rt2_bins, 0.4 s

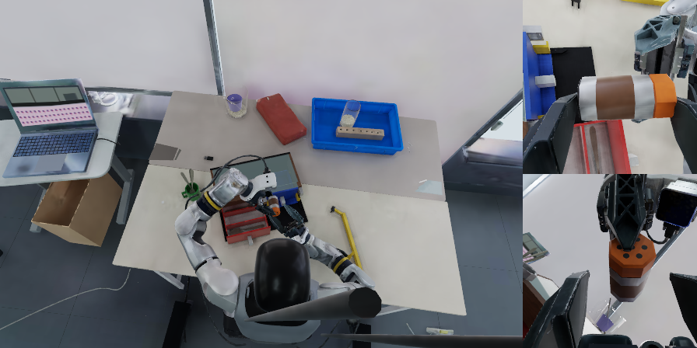R 262 3 175, 50 72 49, 32 -67 66, 56. L 281 22 192, -8 -70 -71, -96 -13 24, 62. Camera -101 41 1093, 48 2 -88, 7 -100 1

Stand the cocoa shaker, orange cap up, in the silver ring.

0 132 134 132 127 126 127 82 128 128 128 128 128 128 186
